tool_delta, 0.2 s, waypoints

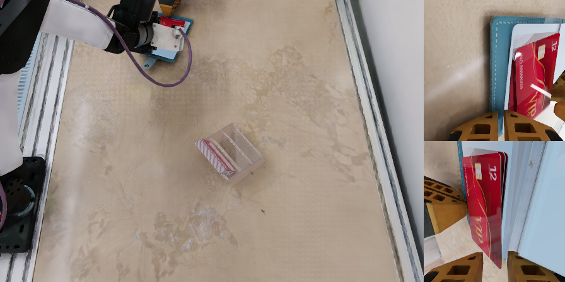R -147 727 680, 14 67 72, -16 74 -65, 17. L -114 740 754, -18 74 -65, -20 -68 -71, 0. Camera 753, 1 90 44, 100 -1 0

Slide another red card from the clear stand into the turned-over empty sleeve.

R499497499501500500501 L499498501501499500500
